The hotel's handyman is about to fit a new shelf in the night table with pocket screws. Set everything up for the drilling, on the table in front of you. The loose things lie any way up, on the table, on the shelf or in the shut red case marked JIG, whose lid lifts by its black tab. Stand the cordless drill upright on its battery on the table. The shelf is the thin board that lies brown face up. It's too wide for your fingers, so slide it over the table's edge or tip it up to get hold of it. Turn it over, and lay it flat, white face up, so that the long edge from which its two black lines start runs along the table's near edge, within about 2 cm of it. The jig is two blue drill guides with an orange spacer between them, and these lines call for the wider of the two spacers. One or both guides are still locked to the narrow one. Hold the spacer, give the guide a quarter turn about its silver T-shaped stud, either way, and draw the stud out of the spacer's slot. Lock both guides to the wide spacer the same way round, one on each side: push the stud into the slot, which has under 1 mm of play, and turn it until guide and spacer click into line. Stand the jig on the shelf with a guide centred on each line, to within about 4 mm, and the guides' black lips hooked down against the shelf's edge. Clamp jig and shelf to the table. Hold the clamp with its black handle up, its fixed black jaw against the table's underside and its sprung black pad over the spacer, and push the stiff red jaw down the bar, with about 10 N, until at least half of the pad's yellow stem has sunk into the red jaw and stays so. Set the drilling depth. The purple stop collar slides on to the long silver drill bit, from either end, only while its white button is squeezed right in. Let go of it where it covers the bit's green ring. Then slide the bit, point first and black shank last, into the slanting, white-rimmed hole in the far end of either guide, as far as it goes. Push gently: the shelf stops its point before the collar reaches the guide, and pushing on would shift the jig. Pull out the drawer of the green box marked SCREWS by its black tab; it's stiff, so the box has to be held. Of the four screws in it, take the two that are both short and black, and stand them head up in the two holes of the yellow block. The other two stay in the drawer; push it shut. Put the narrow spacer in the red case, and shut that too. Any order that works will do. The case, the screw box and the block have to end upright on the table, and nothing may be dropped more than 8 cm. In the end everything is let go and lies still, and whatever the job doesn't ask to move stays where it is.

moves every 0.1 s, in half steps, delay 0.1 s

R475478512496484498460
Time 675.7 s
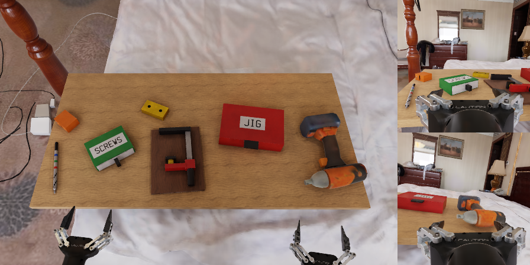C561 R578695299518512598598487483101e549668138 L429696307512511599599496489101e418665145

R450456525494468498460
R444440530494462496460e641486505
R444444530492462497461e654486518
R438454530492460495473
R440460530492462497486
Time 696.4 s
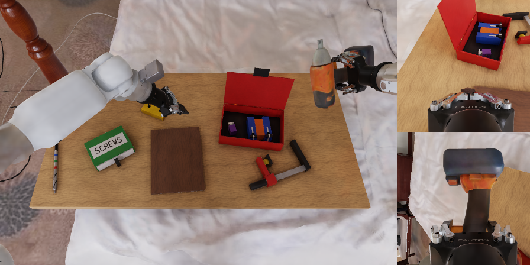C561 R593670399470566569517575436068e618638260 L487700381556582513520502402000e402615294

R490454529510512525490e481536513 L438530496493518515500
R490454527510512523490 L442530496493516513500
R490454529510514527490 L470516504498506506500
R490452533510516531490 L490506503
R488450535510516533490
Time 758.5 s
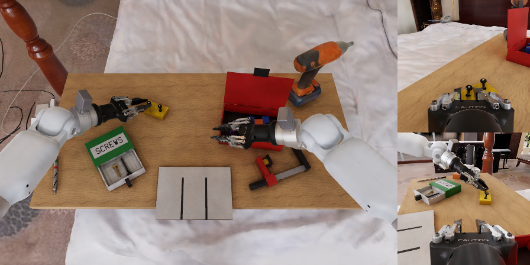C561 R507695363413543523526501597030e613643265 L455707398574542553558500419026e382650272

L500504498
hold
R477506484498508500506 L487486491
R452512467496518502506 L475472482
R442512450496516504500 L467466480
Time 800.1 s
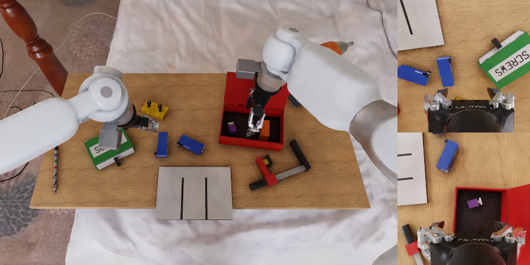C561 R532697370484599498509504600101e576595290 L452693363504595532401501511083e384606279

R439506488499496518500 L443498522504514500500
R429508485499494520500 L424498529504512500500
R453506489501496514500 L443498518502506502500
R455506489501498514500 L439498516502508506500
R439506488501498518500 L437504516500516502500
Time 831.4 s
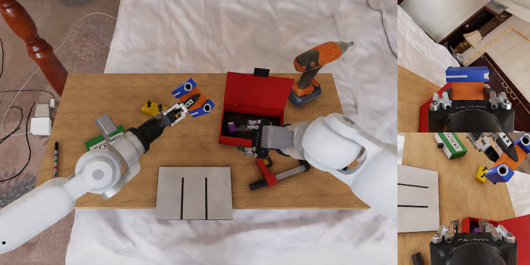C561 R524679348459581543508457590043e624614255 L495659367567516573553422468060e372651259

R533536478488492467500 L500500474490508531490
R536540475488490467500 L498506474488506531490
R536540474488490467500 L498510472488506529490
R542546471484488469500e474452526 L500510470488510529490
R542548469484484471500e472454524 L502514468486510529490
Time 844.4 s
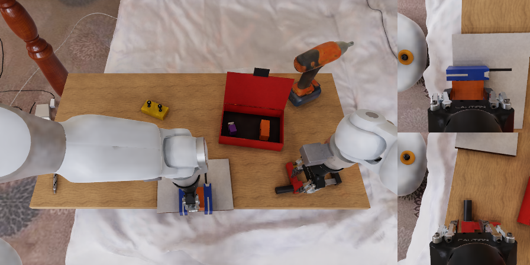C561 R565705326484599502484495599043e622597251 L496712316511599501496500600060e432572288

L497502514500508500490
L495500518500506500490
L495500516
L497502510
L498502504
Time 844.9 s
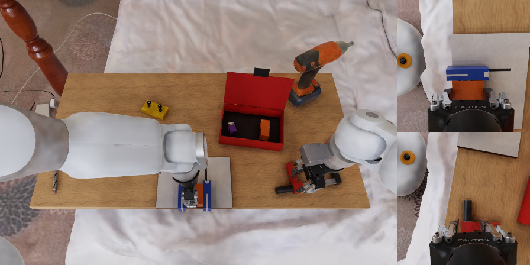C561 R565705326484599502484495599043e622597251 L495712319511599500500500600060e433572288

L498502504
L498502504
L498502504
L498500504
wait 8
L498500504502500500521
L498500504502500500521
L500500500500500500516
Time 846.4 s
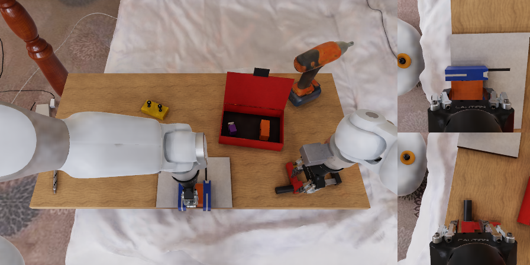C561 R565705326484599502484495599043e622597251 L495712320511599501500499600076e433572289

L502500496498500500505
hold
hold
hold
R494518498 L498478498
R490534499 L496456498
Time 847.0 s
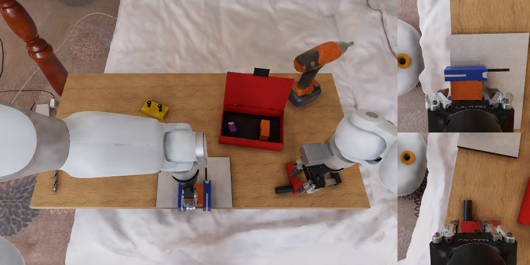C561 R565706326484599503484495599043e622597252 L495711319510599499500500600080e432571287

R486542495 L496442504
R486542495 L494442504
R490532497 L496466502
R496522496 L498488502
R498510500500502500460
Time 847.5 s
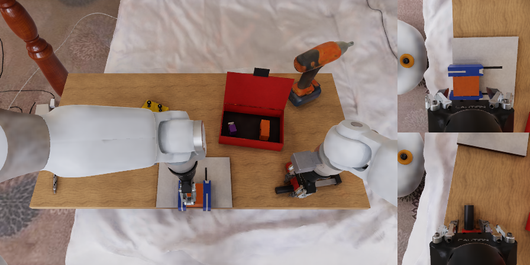C561 R562714325484599502484495599043e621599255 L494701319510599500500500600080e431565283

R500504500500502500460
R500502500500500500470
R500502500500500500482
R500502500500500500482
R500502500500500500482
R500464500 L488478501499514490460
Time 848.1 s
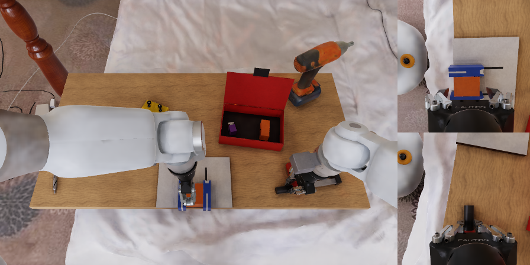C561 R562715325484599503485495599020e622599253 L494701319510599500500500600080e428565282

R500426500 L478458501497526480460
R508406493501502508490 L468452506495524478460
R517406479501502516490e541514425 L470454504495526478460
R531424460500502528490e553540396 L470452506497526478462e426512477
R537434449500502536490 L470450508497526478475e428516479
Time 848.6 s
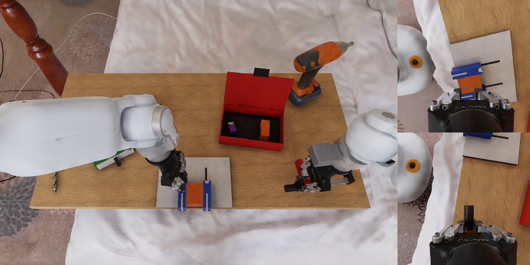C561 R566696319473596500485495599020e627601240 L487690319528596491527502596008e414565277

R536446445498504536490 L474450508497526478493
R527448452501504538490 L473450510497526478500
R517454457501504538490 L483470509497514486500
R511460461500506536490 L495492510
R502464464500504536490
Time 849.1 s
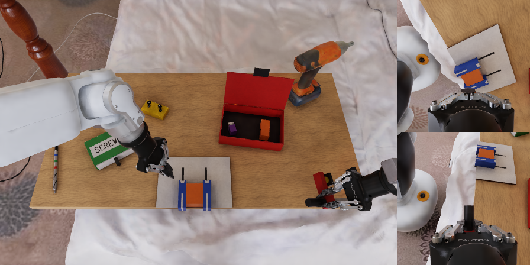C561 R571684305442581499490494599020e635612217 L482681320539591482542499591000e403568273

R498466464498504536490
R492472464498504536490
R488476465498504536490
R481480463498504536490
R476482466498504536490
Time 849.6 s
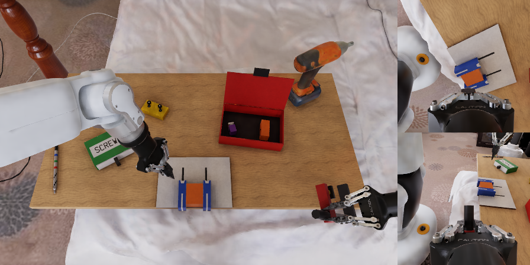C561 R567676295418557501495492600020e635620204 L482681320539591482543500590000e403568274

R466484464498504536490
R457486463498504536490
R445490464498504536490
R438494466496504536490e499492488
R460498477497502522490e500488498
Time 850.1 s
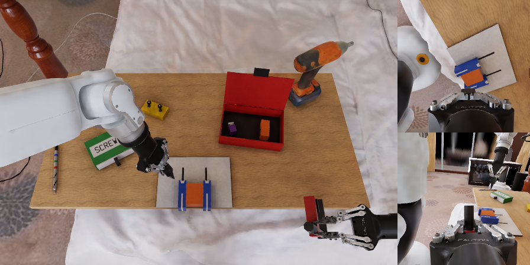C561 R556672287404526505503492600020e634623198 L482681320539591482543500590000e403568274

R459502481497500516490
R439494486499502522490
R432502476497502522490
R433506480497502520490
R427506485497502518490
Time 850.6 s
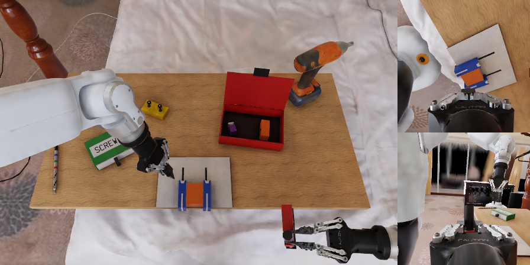C561 R542673284401509508507494600020e635620201 L482681320539591482543500590000e403568274

R425508485497502518490
R455504487499500512490
R455508489497498508490
R440508498499502510490
R425512491499500512490
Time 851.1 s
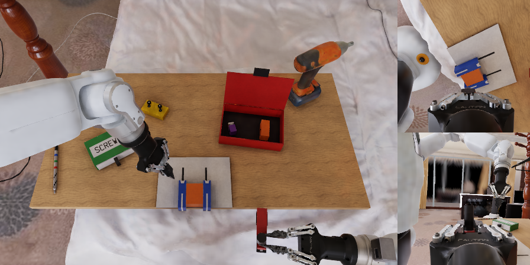C561 R527675283401498510510496599020e635620212 L482681320539591482543500590000e403568274

R455508491499498508490
R454508497499500508490
R438514504499502508490
R428514501499500510490
R456506499501500508490
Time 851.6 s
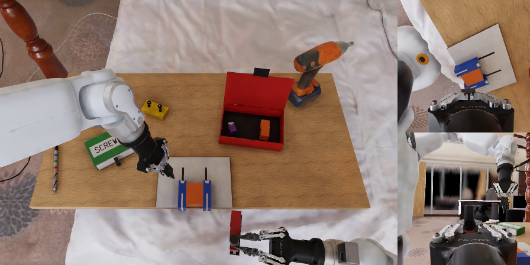C561 R515679283401493512512498599020e635625221 L482681320539591482543500590000e403568274

R458508503498500506490
R443514510498502506490
R434516506500500506490
R458510503
R468506506500500504490e489540509
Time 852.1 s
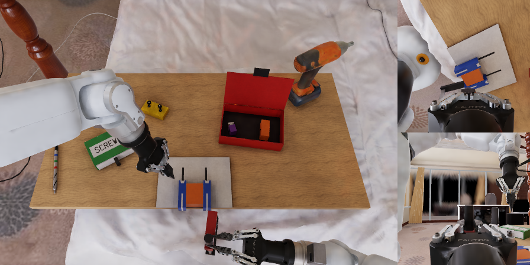C561 R501683284402488512513500599020e632637230 L482681320539591482543500590000e403568274

R469508510e488546505
R468508506500500504490
R474504506
R480504505500500504490
R484502505e492530495
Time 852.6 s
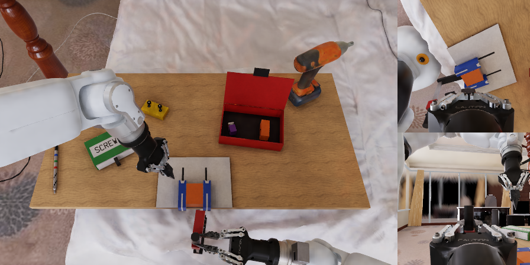C561 R494685285402485513513501599020e629644233 L482681320539591482543500590000e403568274

R486502505e493532488
R486500505
R484502503502500502490
R486502503
R492500503e495520492
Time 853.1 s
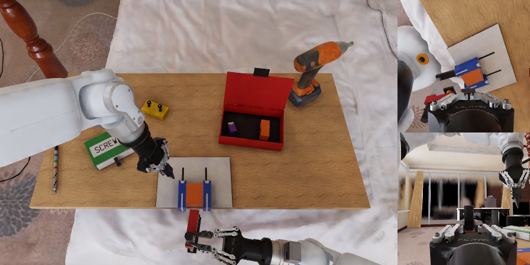C561 R490686286402484513513501599020e628649232 L482681320539591482543500590000e403568274

R498496504e497514488
R500496504
R498498502
hold
hold
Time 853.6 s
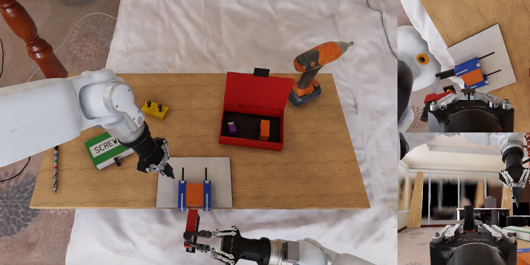C561 R490686286402484513513501599020e627652232 L482681320539591482543500590000e403568274

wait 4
R502498524500502502490
R505498546
R504498558
R502500558e486530503
R502500556e484536499 L515502491
R504500554 L529504484
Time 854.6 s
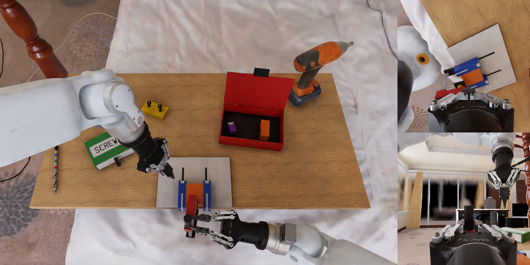C561 R490686298402483513513501599020e624656234 L483681320539590483542499591000e404568274

R502500534 L523506484
R502496524 L521506487
R501492522e493518492 L525506488
R500490524e491522491 L525504486
R501494514 L513502491
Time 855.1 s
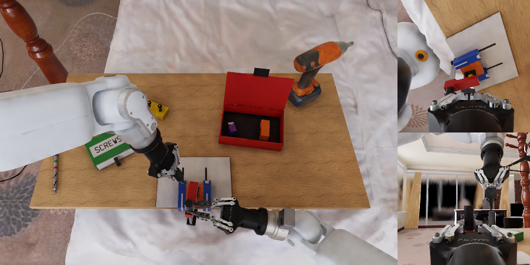C561 R490685306402483514514501599020e622660235 L490682316539590482543499590000e406568275

R500494504 L510502493
R500492500 L512504493502498502500
R500490500 L513504491
R502488500e501508484 L513502489
R502488502e499510480 L514500493
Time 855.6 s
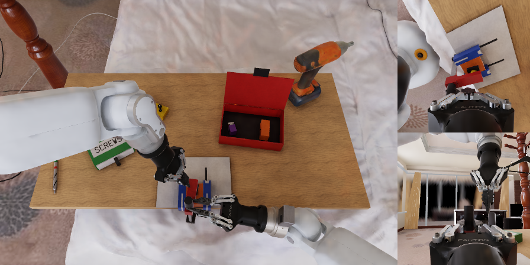C561 R490683306402483514514501599020e622661234 L493683315538591483542499591000e408567276

R502490498 L512500493
R498494496 L506500496
R500496498
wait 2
L500512500
L500522502
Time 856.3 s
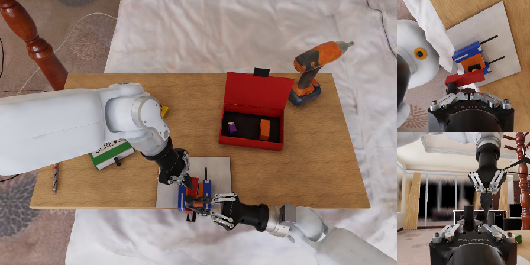C561 R490682306402483514514501599020e622662233 L495683314538591484542499591000e409567277

L498528500
L498530500
L498532500
L498536500
L496538500
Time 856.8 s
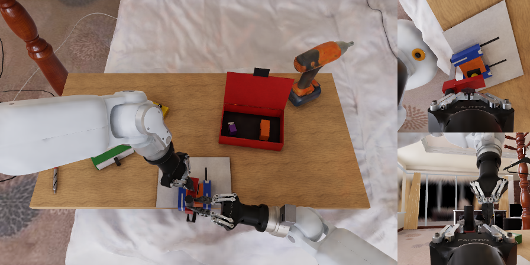C561 R491683306402484514514501599020e622662233 L495690314539591484542498591000e410570279

R498494500 L494540498
R498494498 L494526498
R498494498 L494524498
R498496500 L494528500e497520512
R498496498 L494528498e497520512
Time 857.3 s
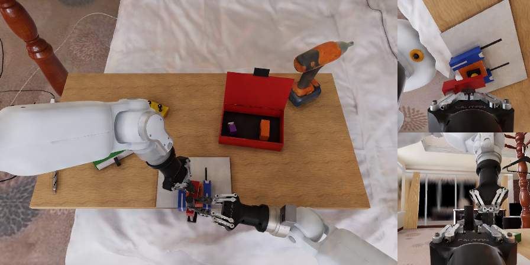C561 R491683306402484514514501599020e622662232 L495696314539591483543498591000e411573282

L494518500
L494518500
L496522500
L496522500
L494522498
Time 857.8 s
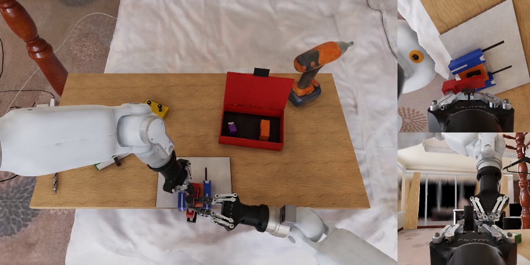C561 R491683306402484514514501599020e622662232 L495699314539591483542499591000e411575284

L494518498
L494514498
L494510498
L494510498
L494510498
L494510498
L494510498
L494510498
L494510500
L494510498
L494510498
L494510498
L494510498
L475490510
L455468521
